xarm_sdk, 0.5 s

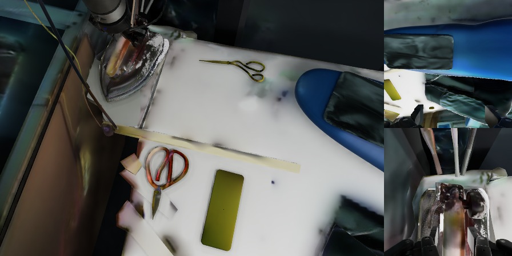R 489 -420 94, -28 -7 -96, -15 99 -3, 46. L 370 368 436, 48 0 -88, 0 100 0, 87. Camera 948 -15 862, -38 -17 -91, -47 88 3
right.set_servo_cartesian([489.2, -419.9, 93.6, -178.4, -16.4, -171.8])
right.set_gripper_position(449)
left.set_servo_cartesian([369.8, 368.0, 435.5, 179.8, 28.5, -179.8])
left.set_gripper_position(849)

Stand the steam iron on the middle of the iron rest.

right.set_servo_cartesian([492.6, -381.8, 187.9, -178.4, -16.3, -171.8])
right.set_gripper_position(444)
left.set_gripper_position(850)
